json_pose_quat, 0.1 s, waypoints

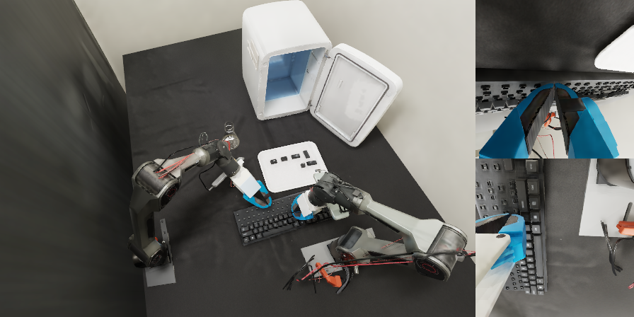R 139 -182 34, 5 1 -100, -97 -26 -5, 3. L 173 -76 31, -40 -56 -73, 64 -74 22, 0. Camera -135 26 955, 48 0 -88, -2 -100 -2
{"right": {"position": [0.139, -0.182, 0.034], "rotation": [0.017, -0.792, 0.610, -0.016], "gripper": 0.003}, "left": {"position": [0.173, -0.076, 0.031], "rotation": [0.219, 0.885, 0.287, -0.294], "gripper": 0.000}}

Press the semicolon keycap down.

{"right": {"position": [0.139, -0.182, 0.039], "rotation": [0.021, -0.794, 0.607, -0.015], "gripper": 0.029}, "left": {"position": [0.172, -0.072, 0.008], "rotation": [0.199, 0.890, 0.291, -0.288]}}
